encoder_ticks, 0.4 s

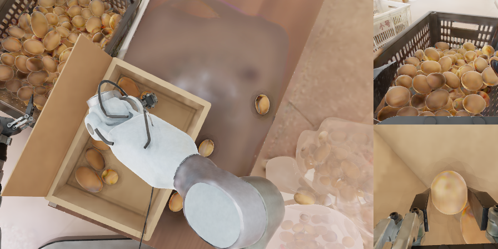R joints -133 -77 68 90 -26 31 -47, 529 -155 35, 24 -27 -93, -36 87 -34, 41. L joints 77 -78 -31 -114 -11 24 6, 543 207 103, 95 -16 -27, -16 -99 0, 101. Camera 437 -155 1000, 2 -12 -99, 0 -99 12
531,1172,2820,3073,1752,2402,1511,41,2927,1166,1692,746,1928,2324,2112,101

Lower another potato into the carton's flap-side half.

512,1185,2838,3064,1736,2408,1506,56,2927,1166,1692,746,1928,2324,2112,101
